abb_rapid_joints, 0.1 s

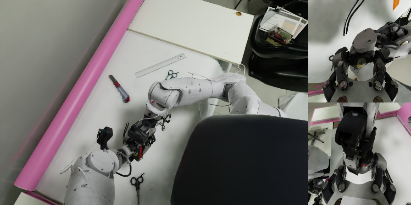R joints -71 -41 69 -123 -21 -36 55, 328 -62 138, 14 86 -49, 98 -19 -6, 75. L joints 130 94 -120 -97 -95 -17 -37, 326 -63 138, -22 -52 -83, -39 -73 56, 69. Camera 211 23 917, 15 -35 -92, -92 -39 0
T_ROB_R: MoveAbsJ [-71.5,-41.2,69.3,-123.1,-21.5,-36.2,55.0], vmax, fine, tool0;
T_ROB_R: g_MoveTo 75.0;
T_ROB_L: MoveAbsJ [129.8,93.9,-119.8,-96.7,-95.5,-16.8,-37.0], vmax, fine, tool0;
T_ROB_L: g_MoveTo 69.1;

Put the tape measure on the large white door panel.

T_ROB_R: MoveAbsJ [-71.5,-41.2,69.3,-123.2,-21.6,-36.1,55.0], vmax, fine, tool0;
T_ROB_R: g_MoveTo 34.5;
T_ROB_L: MoveAbsJ [129.8,93.9,-119.8,-96.7,-95.4,-16.8,-36.9], vmax, fine, tool0;
T_ROB_L: g_MoveTo 27.9;
